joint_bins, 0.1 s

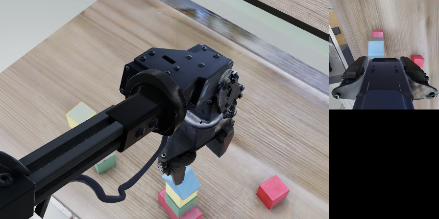R joints 0 -16 36 2 69 -77, 218 3 142, 1 1 -100, 97 -25 0, 50. Camera -4 -127 603, 45 36 -82, 62 -79 0

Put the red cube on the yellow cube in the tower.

121 136 121 128 126 121 253
